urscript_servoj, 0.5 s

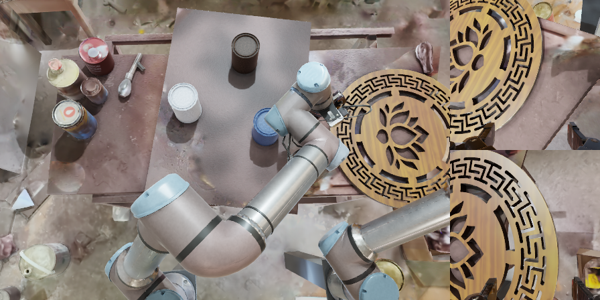R joints 29 -44 47 -75 -80 118, 503 -840 168, 0 35 -94, 0 -94 -35, 87. L joints 41 -59 77 -126 -107 -76, 545 -231 193, -3 -41 -91, -43 83 -35, 87. Camera 214 160 1171, 24 -6 -97, -7 -100 4
servoj([0.5060, -0.7740, 0.8235, -1.3168, -1.3946, 2.0651]) # right
rq_move(0) # right
servoj([0.7201, -1.0272, 1.3512, -2.1923, -1.8733, -1.3234]) # left
rq_move(2) # left

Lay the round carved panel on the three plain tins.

servoj([0.5581, -0.8795, 1.2233, -2.2058, -1.7582, -1.0249]) # left
rq_move(1) # left
